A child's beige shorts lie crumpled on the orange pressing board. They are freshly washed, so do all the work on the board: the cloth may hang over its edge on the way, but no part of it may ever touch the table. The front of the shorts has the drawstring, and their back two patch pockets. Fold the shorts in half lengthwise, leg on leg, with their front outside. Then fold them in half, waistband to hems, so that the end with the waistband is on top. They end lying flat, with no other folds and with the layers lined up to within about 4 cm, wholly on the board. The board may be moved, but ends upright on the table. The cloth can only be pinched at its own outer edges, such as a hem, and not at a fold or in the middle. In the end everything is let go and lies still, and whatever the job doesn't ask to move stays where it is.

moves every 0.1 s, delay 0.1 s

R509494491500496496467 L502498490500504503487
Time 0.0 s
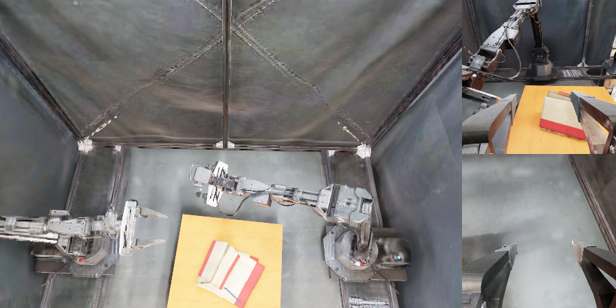C564 R476777360432566532528482594062 L458738307600498500500499400063

R517488483501493492467 L505496480500507507487
R523479476500490491480 L506490471500510509492
R524472471500489492500 L506487465501512509500
R522475471499490493500 L505488468501511508500
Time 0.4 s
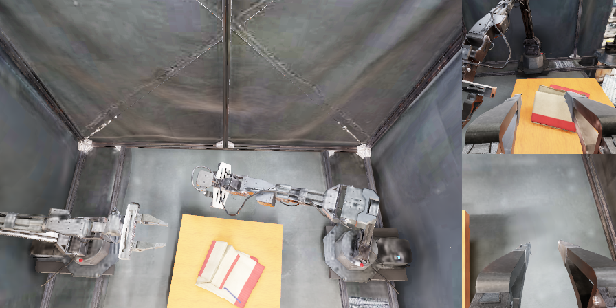C564 R484774355438574526515479597030 L459738300599509491491500400050

R522477469498489493500 L503488469501511509500
R523478468498487493500 L502487467500511510500
R521480471498488494500 L501488469500510509500
R521483469497488494500 L499489470499509509500
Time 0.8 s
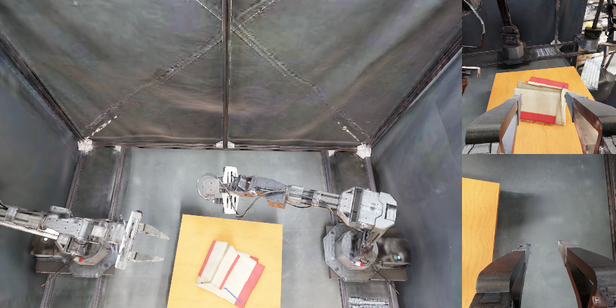C564 R492768345443581516498479598030 L460736290595521479479499402050

R524485466496486494500 L497490471499508510500
R521487469497487495500 L497490475500507509500
R521489468496487496500 L496492476500505510500
R523491465496485496500 L495493477499503511500
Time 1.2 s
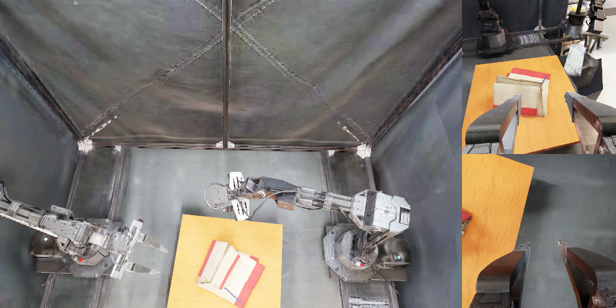C564 R499765335448585504481483597030 L459735282590534473473495404050

R519493469496487497500 L495493479500503509500
R519494467495486498500 L493494481501502510500
R522496465495485498500 L492496483501499511500
R519496469495487498500 L493496485500499509500
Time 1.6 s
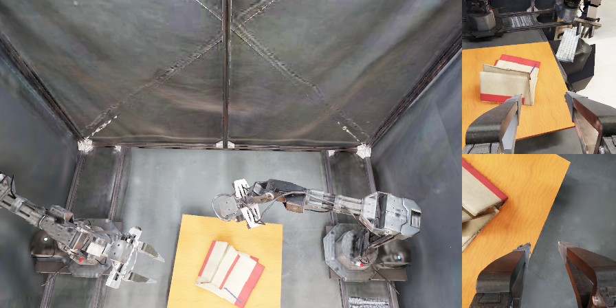C564 R507764325452587491463489592030 L456736276584547473474491404050

R519497468495486499500 L492497487502498509500
R521498465494484499500 L491498489502495510500
R518498470495487499500 L492497490502496507500
R518498469494486500500 L491498492503494505500
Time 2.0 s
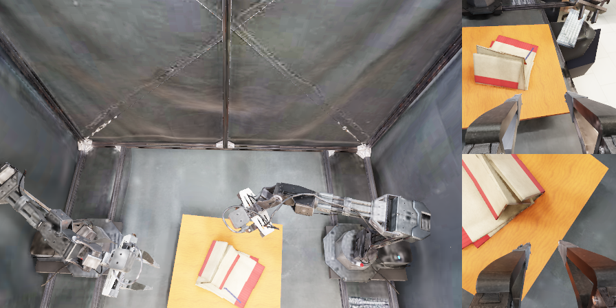C564 R513763315456587479448494585030 L453737272578558478480490403050

R522499466493484501500 L490500495504491505500
R517498471494487501500 L491498494504493504500
R518498469494486502500 L492498497505492502500
R521499467493484502500 L492498499504489500500
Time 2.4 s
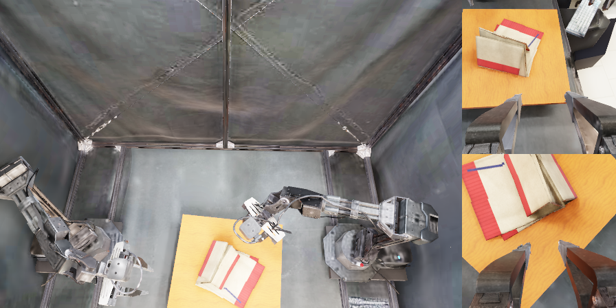C564 R520763306459585467434497575030 L450740272575565490492494401050

R517500472494487501500 L492497498504491499500
R516500475494489502500 L493495498504493497500
R515500476494489502500 L495494499503492496500
R514499477494490502500 L496494499502493496500
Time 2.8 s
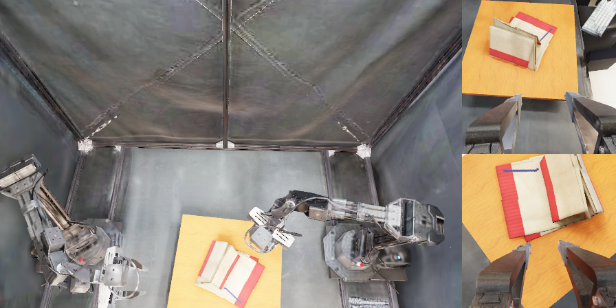C564 R525763297462582456423498564030 L447741272576565502504499400050

R512500479495491501500 L497494498502494496500
R507500485496494501500 L499492499501496496500
R506500487497495501500 L498492498500497496500
R506501488497496501500 L498491498499497495500
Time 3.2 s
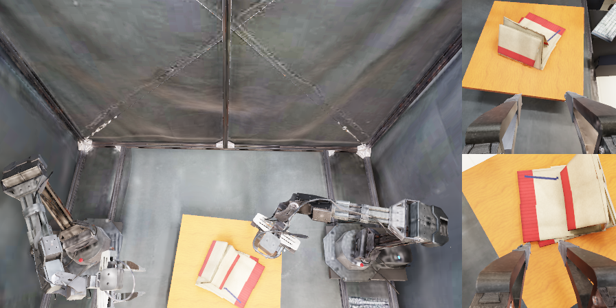C564 R528763293464579451418498557030 L446741272577563508510501400050

R507500488497495500500 L498492497500498495500
R506500488497495500500 L499493498501498496500
R506501488497495500500 L499495499500497496500
R506501488497495500500 L499494499500497496500
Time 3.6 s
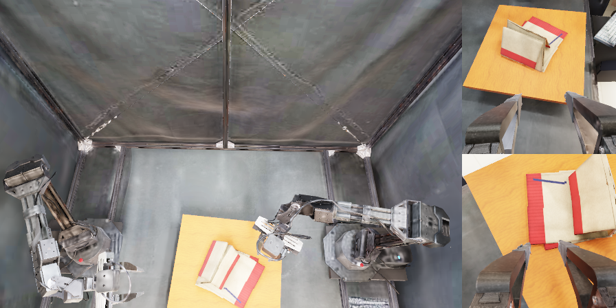C564 R530763291465578448415498553030 L445741271579560511513502401050

R505501490497496500500 L498494498500498496500
R503500492497498500500 L499495499
R502500494 L500495499
R501501495 L500496499
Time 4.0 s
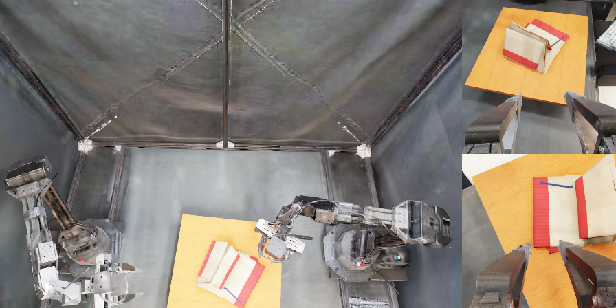C564 R531763289466577446414498551030 L445740271580559513515502401050

R501501496 L500496499
R500500496 L500497499
R501501496 L500497500
R500501498
